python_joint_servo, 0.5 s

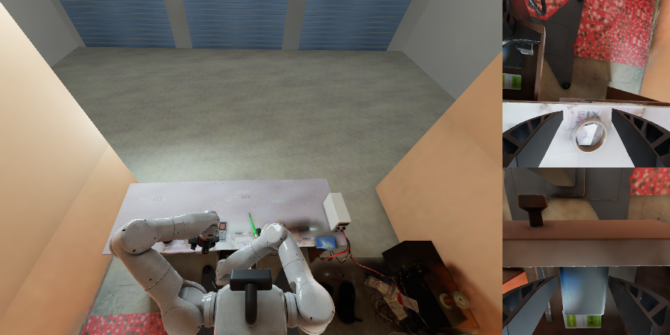R joints -17 -102 -37 -94 -17 27 62, 205 118 -49, 18 0 -98, -2 100 0, 57. L joints -48 -54 64 -125 -9 -17 -65, 278 257 159, -12 30 -95, -17 93 32, 64. Camera -43 8 1246, 62 -1 -78, 0 -100 1
right.servo_j([-0.294, -1.775, -0.640, -1.648, -0.299, 0.471, 1.081])
right.gripper.move(0.057)
left.servo_j([-0.840, -0.935, 1.111, -2.174, -0.162, -0.298, -1.132])
left.gripper.move(0.064)

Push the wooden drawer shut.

right.servo_j([-0.179, -1.743, -0.507, -1.836, -0.272, 0.540, 1.215])
right.gripper.move(0.058)
